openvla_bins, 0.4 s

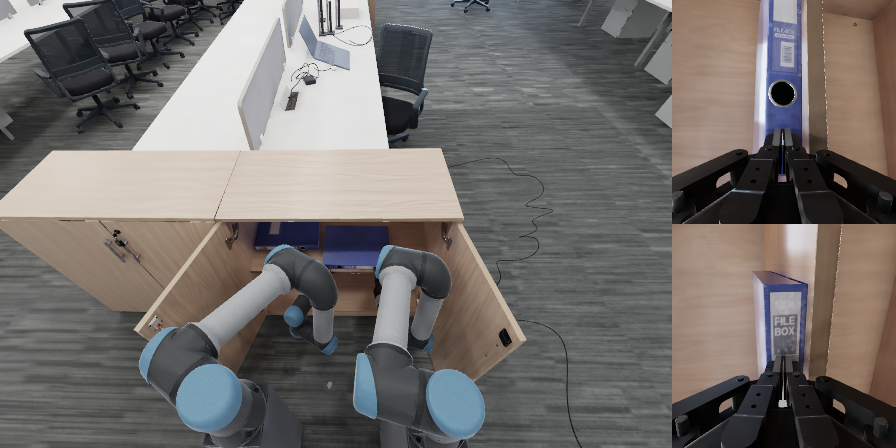R 184 215 1387, -10 -61 79, 3 79 61, 1. L -38 213 1398, 46 -55 69, 3 79 61, 1. Camera 1229, -3 -65 -76

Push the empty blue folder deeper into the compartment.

126 131 120 128 128 128 1 126 131 119 128 129 129 0
